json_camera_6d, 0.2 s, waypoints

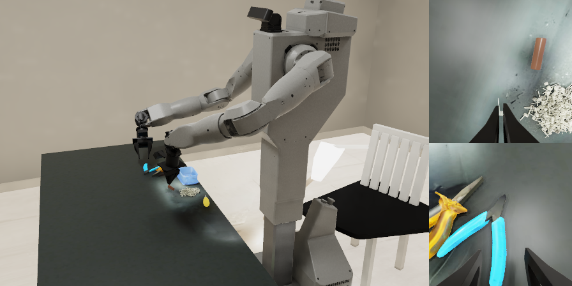R -354 67 2209, 13 90 -41, -98 6 -18, 42. L -195 167 1906, -16 86 48, 72 -23 65, 4. Camera 881, 0 -94 -34
{"right": {"position": [-0.354, 0.067, 2.209], "rotation": [0.137, -0.430, -0.892, -0.982, 0.058, -0.179], "gripper": 0.042}, "left": {"position": [-0.195, 0.167, 1.906], "rotation": [-0.674, -0.453, 0.584, 0.721, -0.231, 0.653], "gripper": 0.004}}

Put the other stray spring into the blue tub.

{"right": {"position": [-0.354, 0.067, 2.209], "rotation": [0.136, -0.431, -0.892, -0.982, 0.058, -0.177], "gripper": 0.041}, "left": {"position": [-0.191, 0.171, 1.908], "rotation": [-0.676, -0.442, 0.590, 0.722, -0.236, 0.650], "gripper": 0.000}}
